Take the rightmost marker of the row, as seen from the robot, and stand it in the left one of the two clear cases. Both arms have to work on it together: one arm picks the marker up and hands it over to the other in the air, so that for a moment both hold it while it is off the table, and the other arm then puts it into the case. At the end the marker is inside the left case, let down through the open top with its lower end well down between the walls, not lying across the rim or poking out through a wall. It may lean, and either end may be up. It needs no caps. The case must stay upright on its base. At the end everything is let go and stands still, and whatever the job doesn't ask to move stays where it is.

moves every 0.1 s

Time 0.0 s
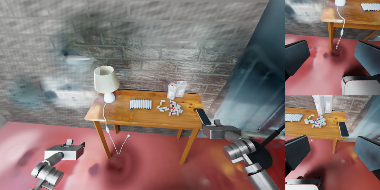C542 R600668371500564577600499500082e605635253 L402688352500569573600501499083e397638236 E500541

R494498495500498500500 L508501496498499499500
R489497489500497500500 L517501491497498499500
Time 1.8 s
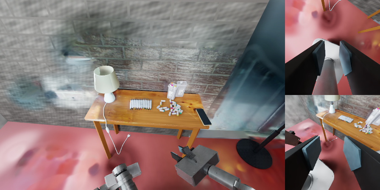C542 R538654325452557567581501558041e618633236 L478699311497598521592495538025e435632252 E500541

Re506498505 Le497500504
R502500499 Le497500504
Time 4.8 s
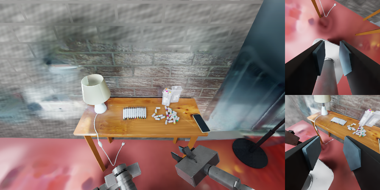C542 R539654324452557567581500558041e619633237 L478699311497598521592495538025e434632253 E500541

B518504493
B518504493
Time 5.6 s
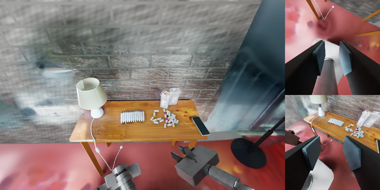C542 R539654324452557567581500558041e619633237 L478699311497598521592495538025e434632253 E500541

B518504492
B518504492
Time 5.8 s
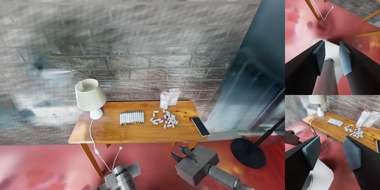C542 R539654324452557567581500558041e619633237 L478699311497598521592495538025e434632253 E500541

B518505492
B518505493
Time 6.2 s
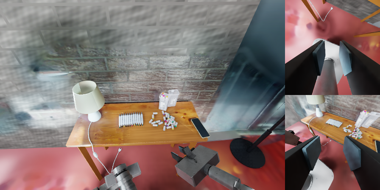C542 R539654324452557567581500558041e619633237 L478699311497598521592495538025e434632253 E500541

B519504493
B518504492
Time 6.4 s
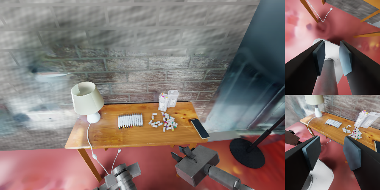C542 R539654324452557567581500558041e619633237 L478699311497598521592495538025e434632253 E500541

B518504492
B518505492
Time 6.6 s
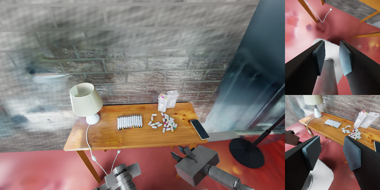C542 R539654324452557567581500558041e619633237 L478699311497598521592495538025e434632253 E500541

B518505492
B519505493
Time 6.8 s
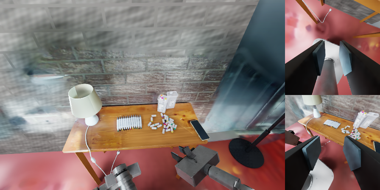C542 R539654324452557567581500558041e619633237 L478699311497598521592495538025e434632253 E500541

B519505493
B519505493
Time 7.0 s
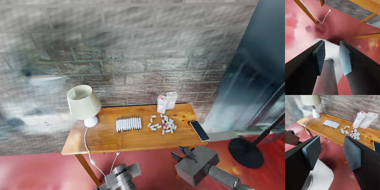C542 R539654324452557567581500558041e619633237 L478699311497598521592495538025e434632253 E500541

B518505493
B518504492
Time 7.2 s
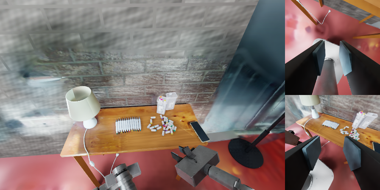C542 R539654324452557567581500558041e619633237 L478699311497598521592495538025e434632253 E500541

B518504492
B518504492
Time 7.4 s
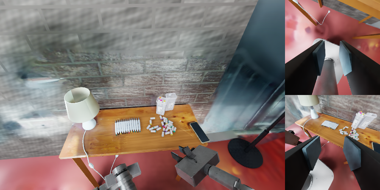C542 R539654324452557567581500558041e619633237 L478699311497598521592495538025e434632253 E500541

B518505492
B518505493
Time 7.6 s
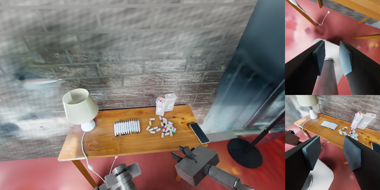C542 R539654324452557567581500558041e619633237 L478699311497598521592495538025e434632253 E500541

B518505493
B519505493
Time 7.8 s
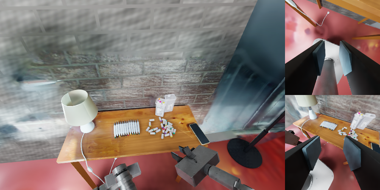C542 R539654324452557567581500558041e619633237 L478699311497598521592495538025e434632253 E500541

B519504493
B519504492
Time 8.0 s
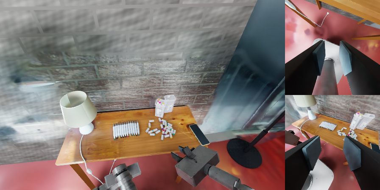C542 R539654324452557567581500558041e619633237 L478699311497598521592495538025e434632253 E500541

B518504492
B518504492
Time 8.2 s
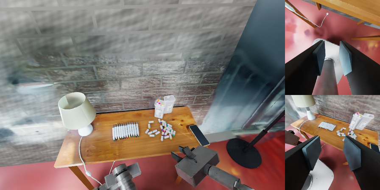C542 R539654324452557567581500558041e619633237 L478699311497598521592495538025e434632253 E500541

B518504493
B518505493
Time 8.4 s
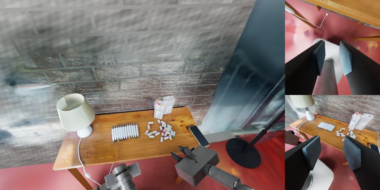C542 R539654324452557567581500558041e619633237 L478699311497598521592495538025e434632253 E500541

B519505493
B519505493
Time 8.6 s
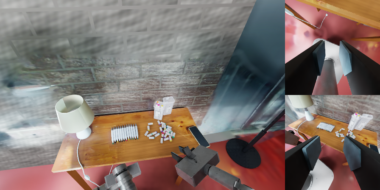C542 R539654324452557567581500558041e619633237 L478699311497598521592495538025e434632253 E500541

B519504492
B518504492
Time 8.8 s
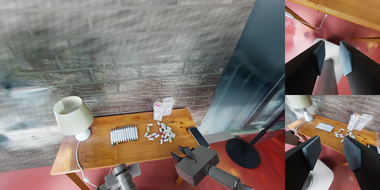C542 R539654324452557567581500558041e619633237 L478699311497598521592495538025e434632253 E500541

B518504492
B518504492
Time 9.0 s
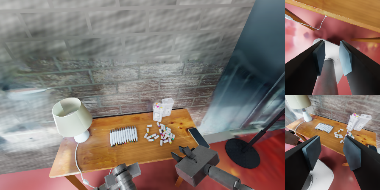C542 R539654324452557567581500558041e619633237 L478699311497598521592495538025e434632253 E500541

B518504493
B519504493
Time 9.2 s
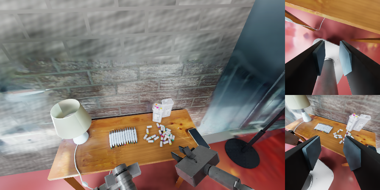C542 R539654324452557567581500558041e619633237 L478699311497598521592495538025e434632253 E500541

B519504493
B519504493
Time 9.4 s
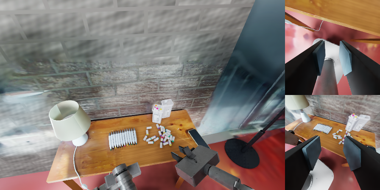C542 R539654324452557567581500558041e619633237 L478699311497598521592495538025e434632253 E500541

B519504492
B518503492
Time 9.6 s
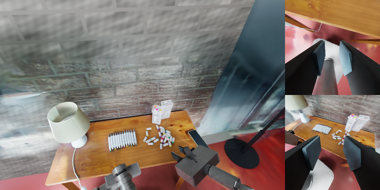C542 R539654324452557567581500558041e619633237 L478699311497598521592495538025e434632253 E500541

B518503492
B518503492
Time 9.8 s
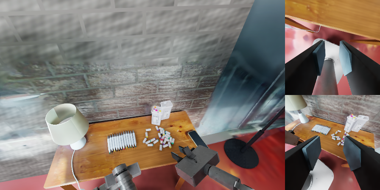C542 R539654324452557567581500558041e619633237 L478699311497598521592495538025e434632253 E500541

B518503493
B519503493
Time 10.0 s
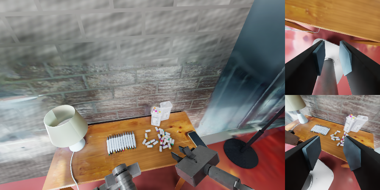C542 R539654324452557567581500558041e619633237 L478699311497598521592495538025e434632253 E500541

B519503493
B519503493
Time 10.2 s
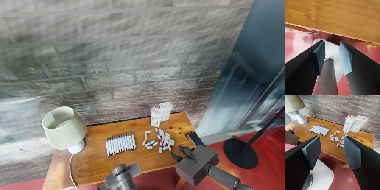C542 R539654324452557567581500558041e619633237 L478699311497598521592495538025e434632253 E500541

B519503492
B519503492
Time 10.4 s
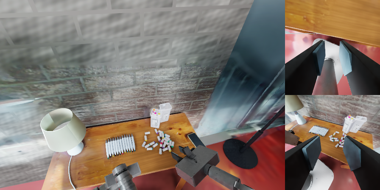C542 R539654324452557567581500558041e619633237 L478699311497598521592495538025e434632253 E500541

B519503492
B519503492
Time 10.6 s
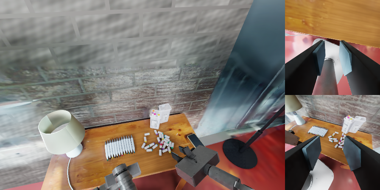C542 R539654324452557567581500558041e619633237 L478699311497598521592495538025e434632253 E500541

B518503493
B518504493
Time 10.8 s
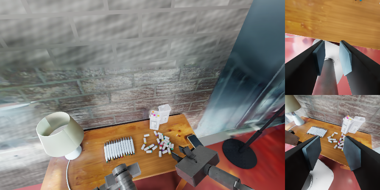C542 R539654324452557567581500558041e619633237 L478699311497598521592495538025e434632253 E500541

B518504493
B519504493
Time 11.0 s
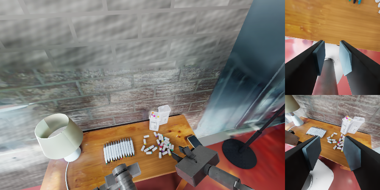C542 R539654324452557567581500558041e619633237 L478699311497598521592495538025e434632253 E500541

B519503492
B519503492
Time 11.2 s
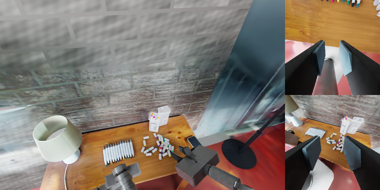C542 R539654324452557567581500558041e619633237 L478699311497598521592495538025e434632253 E500541

B519503492
B519503493
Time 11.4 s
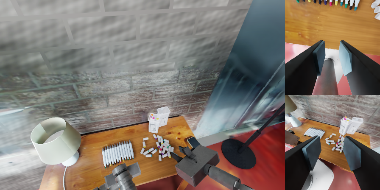C542 R539654324452557567581500558041e619633237 L478699311497598521592495538025e434632253 E500541

B519503493
B519503493
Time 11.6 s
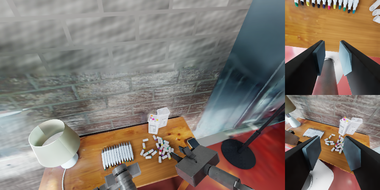C542 R539654324452557567581500558041e619633237 L478699311497598521592495538025e434632253 E500541

B518503493
B518503492
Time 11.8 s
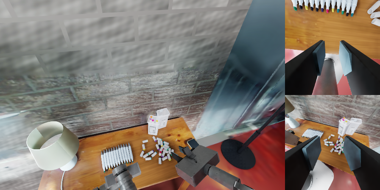C542 R539654324452557567581500558041e619633237 L478699311497598521592495538025e434632253 E500541

B518503492
B519503492
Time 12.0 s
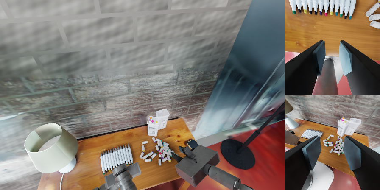C542 R539654324452557567581500558041e619633237 L478699311497598521592495538025e434632253 E500541

B519503493
B519503493
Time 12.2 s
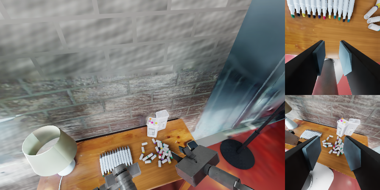C542 R539654324452557567581500558041e619633237 L478699311497598521592495538025e434632253 E500541

B519503493
B519504492
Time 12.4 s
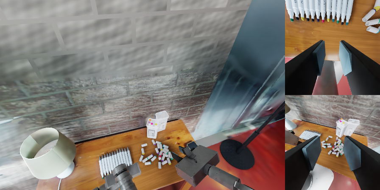C542 R539654324452557567581500558041e619633237 L478699311497598521592495538025e434632253 E500541

B519504492
B519504492
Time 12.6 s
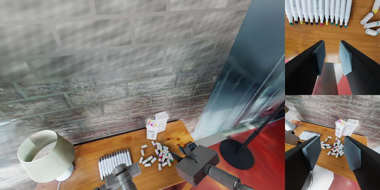C542 R539654324452557567581500558041e619633237 L478699311497598521592495538025e434632253 E500541

B518503492
B518503493
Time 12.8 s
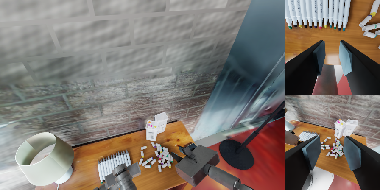C542 R539654324452557567581500558041e619633237 L478699311497598521592495538025e434632253 E500541

B518503493
B519503493
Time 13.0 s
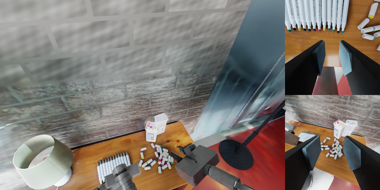C542 R539654324452557567581500558041e619633237 L478699311497598521592495538025e434632253 E500541

B519503493
B519503492
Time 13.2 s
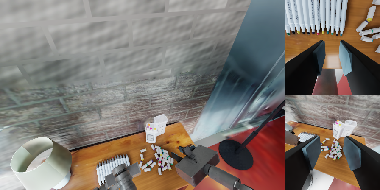C542 R539654324452557567581500558041e619633237 L478699311497598521592495538025e434632253 E500541

B519503492
B519503492
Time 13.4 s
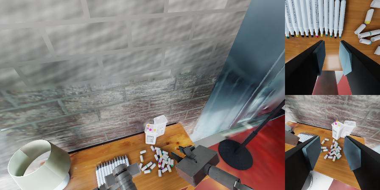C542 R539654324452557567581500558041e619633237 L478699311497598521592495538025e434632253 E500541

B519503493
B518504493
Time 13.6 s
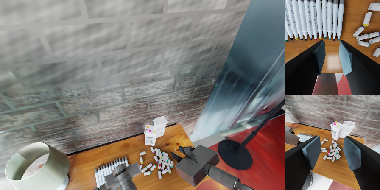C542 R539654324452557567581500558041e619633237 L478699311497598521592495538025e434632253 E500541

B518504493
B518504493
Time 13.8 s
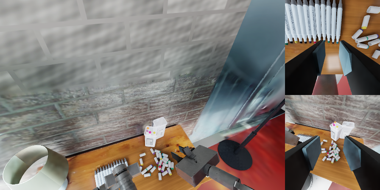C542 R539654324452557567581500558041e619633237 L478699311497598521592495538025e434632253 E500541

B519503492
B514502494
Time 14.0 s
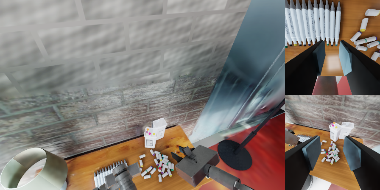C542 R539654324452557567581500558041e619633236 L478699311497598521592495538025e434632253 E500541

B509501497
hold
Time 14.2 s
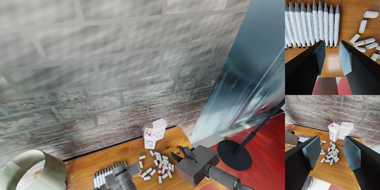C542 R539654324452557567581500558041e619633237 L478699311497598521592495538025e434632253 E500541

hold
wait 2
L501505506
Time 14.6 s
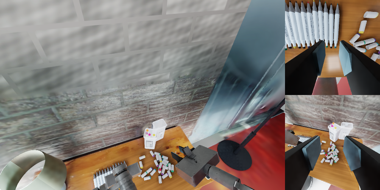C542 R539654324452557567581500558041e619633237 L478699312497598521592495538025e434632253 E500541

L501510513500501500500
L501517522500502501500
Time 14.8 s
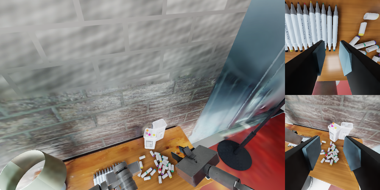C542 R539654324452557567581500558041e619633237 L478702315497598521593495537025e434631257 E500541

L502522528500502501500e497489536
L501520524e496488534
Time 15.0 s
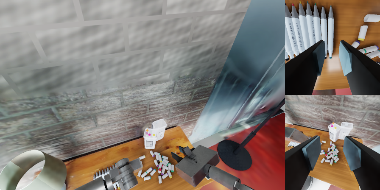C542 R539654324452557567581500558041e619633237 L479707321498598521593495536025e434629264 E500541

L499518522500502501500
L500513512
